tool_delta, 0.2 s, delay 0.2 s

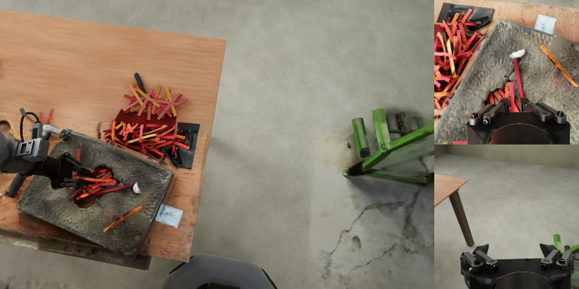R 505 628 50, -17 59 79, 98 0 21, 90. L -344 813 210, 43 90 -1, 3 -3 -100, 18. Camera 876, 0 93 36, 100 0 0

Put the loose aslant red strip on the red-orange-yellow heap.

L536508530491502480499
